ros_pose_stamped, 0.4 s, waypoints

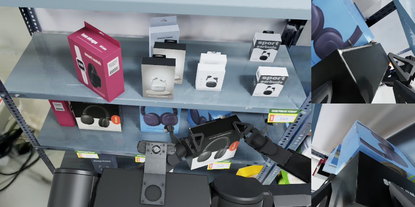R 425 -318 214, 77 61 -19, 23 -54 -81, 71. L 349 -137 228, 75 -64 -17, -27 -53 80, 71. Camera -257 -20 1124, 65 4 -76, 7 -100 0
right_pose: {position: {x: 0.4253, y: -0.3185, z: 0.2141}, orientation: {x: -0.763, y: 0.113, z: -0.435, w: 0.464}}
right_gripper: {position: 0.0707}
left_pose: {position: {x: 0.3488, y: -0.1367, z: 0.2276}, orientation: {x: 0.759, y: 0.093, z: 0.433, w: 0.477}}
left_gripper: {position: 0.0713}

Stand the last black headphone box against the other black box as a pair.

right_pose: {position: {x: 0.4186, y: -0.2873, z: 0.2544}, orientation: {x: -0.748, y: 0.090, z: -0.426, w: 0.501}}
right_gripper: {position: 0.0705}
left_pose: {position: {x: 0.3446, y: -0.1445, z: 0.2552}, orientation: {x: 0.755, y: 0.089, z: 0.427, w: 0.489}}
left_gripper: {position: 0.0715}
